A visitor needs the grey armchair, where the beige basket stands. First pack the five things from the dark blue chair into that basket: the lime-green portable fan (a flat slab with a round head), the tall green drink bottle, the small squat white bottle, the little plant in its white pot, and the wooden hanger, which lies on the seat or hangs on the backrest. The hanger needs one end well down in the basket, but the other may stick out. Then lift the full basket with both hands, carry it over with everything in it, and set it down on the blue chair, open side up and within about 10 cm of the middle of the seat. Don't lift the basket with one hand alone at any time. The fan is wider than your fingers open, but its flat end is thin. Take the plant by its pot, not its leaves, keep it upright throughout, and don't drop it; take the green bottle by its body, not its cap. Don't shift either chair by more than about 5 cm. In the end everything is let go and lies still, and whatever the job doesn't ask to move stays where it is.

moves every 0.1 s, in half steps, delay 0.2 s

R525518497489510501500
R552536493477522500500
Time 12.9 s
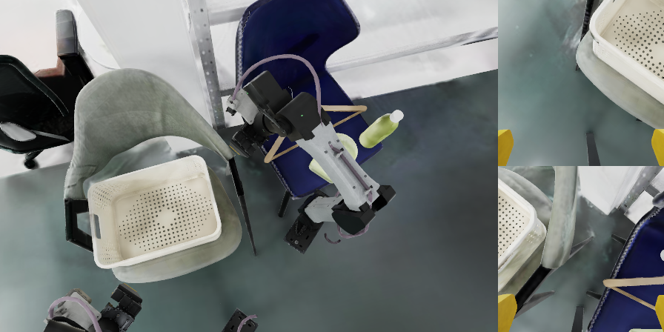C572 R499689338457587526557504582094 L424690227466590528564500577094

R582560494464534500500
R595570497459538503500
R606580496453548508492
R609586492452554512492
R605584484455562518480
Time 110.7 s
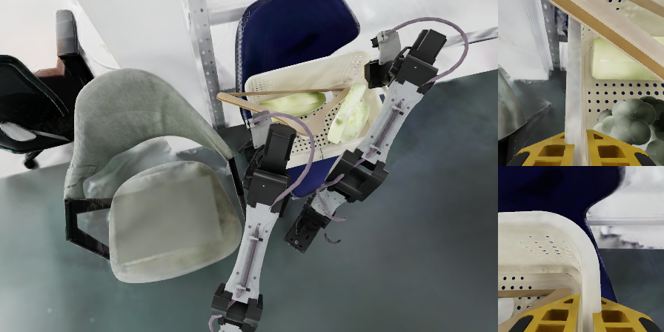C572 R586689385483573567597501524004 L510695332492569572597490520004

R484570613512466510496 L532490559530472488497
R480552595518470512496 L519474553535476492497
R480538576523472516496 L512464546539478496497
R481530546528476520496 L504458527544482499497
R481542523526478521496 L498462509543484501497
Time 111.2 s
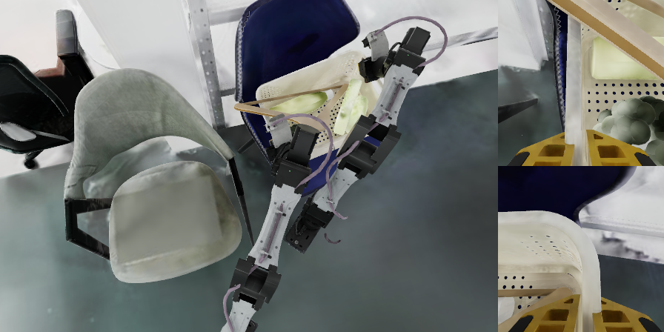C572 R591713406475574563593499537004 L524721343485569570594487533004

R480568502511482522496 L495482491526488503497
R482574488501486524496 L491486480513492506497
R483576483491490524496 L486506476501496508497
R482580481486494524496 L483536473491500511497
R480558487488494521496 L485522480492500509497
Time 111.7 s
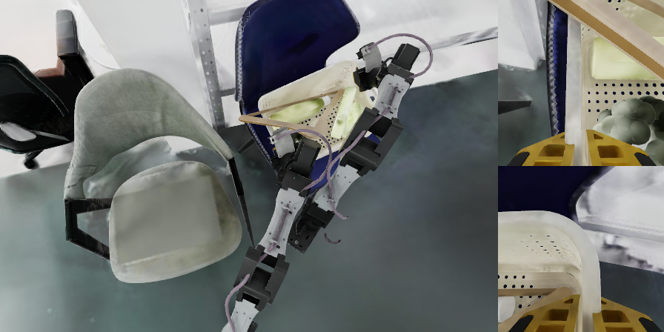C572 R592730409472571565591499541004 L527739343481566573593487535004

R483546492491494518496 L488518486493500505497
R483530496495494516496 L493514489
R483522499496494515496 L495514491
R483522499496494515496 L495514491
R483520499496494515496 L495514491
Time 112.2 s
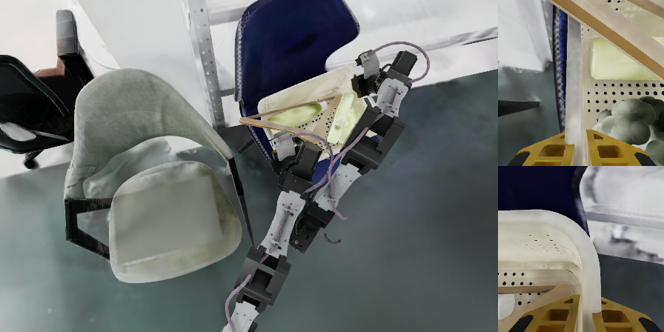C572 R592736407470572562592504540004 L527740341478566572593493535004

R482520501496492515496 L495514491
R482520501496492515496 L495514491
R482520501497494513496 L495514491
R483520499497494513496 L495514491
R483520499496494515496 L495514491
R483518499497492513496 L495514491
R483516502497492513496 L496514492
R483516502497492513496 L496512492
R483516502497494513496 L495512493
R483516502497494513496 L497512495
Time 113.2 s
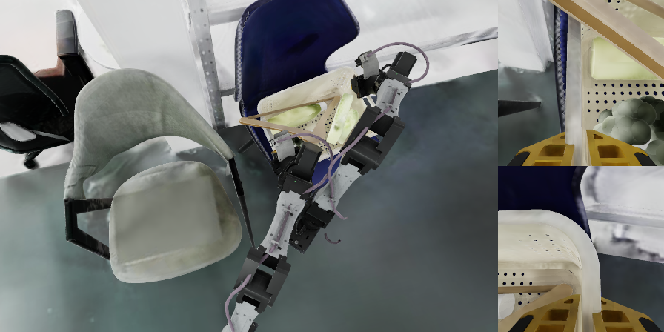C572 R592736406469572562592505540004 L526741341478566572593493535004

R484516500497494513496 L497512495
R484516500497494513496 L497512495
R483516502497492513496 L497512495
R483516502497492513496 L497512495
R483516502497494513496 L498512493
R483516502497494513496 L497512495
R492508501498496506496 L497506497498500499496
R500502500500500500496 L499500502500500500496
R500502500500500500540 L498502499500500500540
R498502499500500500540 L498502499500500500540
R494498498500494500532 L497500500500500500532
R490498497503488500509 L500494503500502503509
R488496498504486498500 L502494501
R487496497504486498500 L502492504
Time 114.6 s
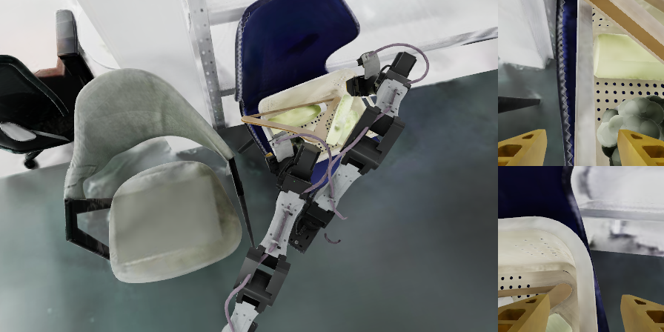C572 R593737407472573562594507534049 L526742341478567571593492537049

R487496497504484498500 L502492504501504506500
R487496497504484498500 L502492504501504506500
R491478498505484497500 L497476500501504506500
R497462497505484497500 L494458498501504506500
R504428501507484495500 L494424495503504505500
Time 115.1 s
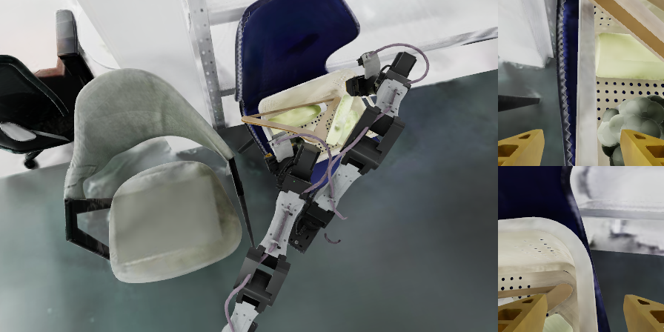C572 R593737406472573562594507533051 L526742341478567571592491537051

R514392508511484493500 L495390496505504504500
R517378508515484491500 L502364501510506503500
R513382506515482491500 L507336513518506499500
R505420504513482493500 L507356516521504499500
R501454508515480491500 L506386518521504499500
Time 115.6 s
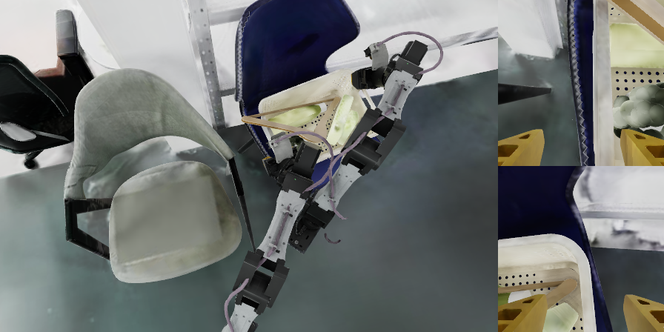C572 R595724405472575560594511531051 L524737336476572564593497538051

R493484505509480495500 L503422513517504501500
R493488502508480496500 L500438510513504503500
R493488502508480496500 L500440510513504503500
R493486505509482495500 L500440510514504501500
R493488505509482495500 L500440510514504501500
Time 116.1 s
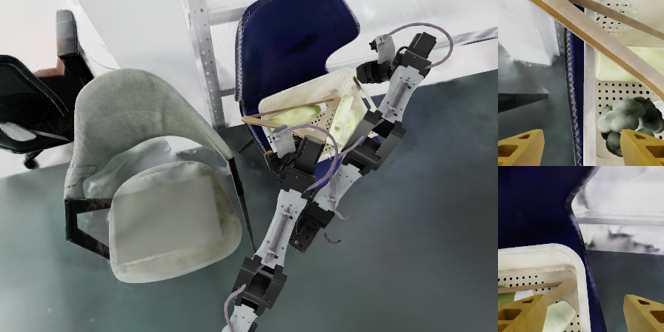C572 R596718405473574561595509532051 L525728337477571567593495538051

R493488505508482496500 L501440508513504503500
R493488505508482496500 L501440508513504503500
R493488505509482495500 L501440508513504503500
R493488505509482495500 L500440510513504503500
R493488505508482496500 L500440510513504503500
R493488505508482496500 L500440510513504503500
R500500500500500500500 L500500500500500500500
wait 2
R491500495501490498500
R490498497503488497500
R490498497504486498500
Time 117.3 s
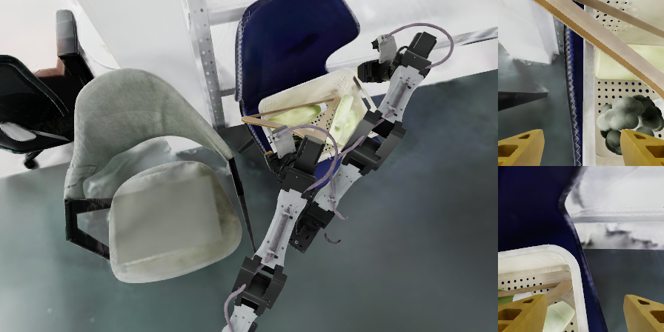C572 R597718406476575561596510526051 L525728337478571567593494537051

R490498497504486498500
R490498497504486498500
R490498497504486498500
R488496498504486498500
R490498497504488498500
R493498499503490497500
R493498499501492498500
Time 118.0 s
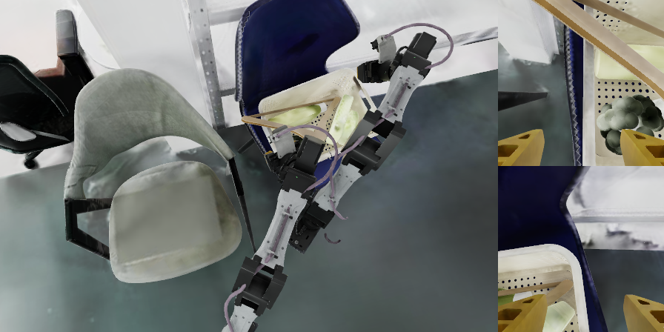C572 R597718406475575561596509528051 L525728337478571567593494537051

R494496501503492500500
R494496501503492500500
R494496501504492498500
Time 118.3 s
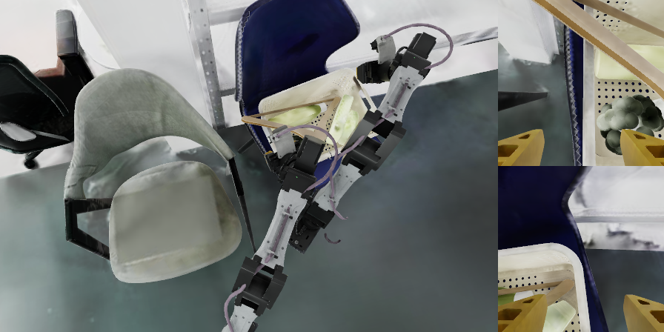C572 R596718405474575561595510528051 L525728337478571567593494537051

done
